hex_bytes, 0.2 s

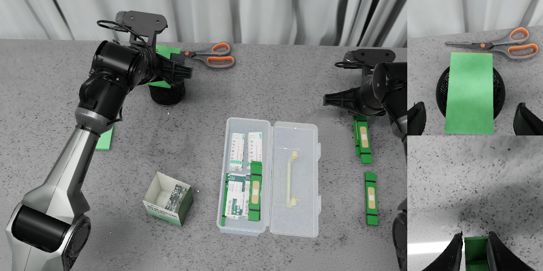R 307 794 462, 4 94 34, 100 -3 -5, 19. L -111 695 515, 12 75 65, 98 0 -19, 75. Camera 859, -2 89 45, 100 2 0

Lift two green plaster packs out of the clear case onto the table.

7E784D91E8007807F3F91800800800800800800409
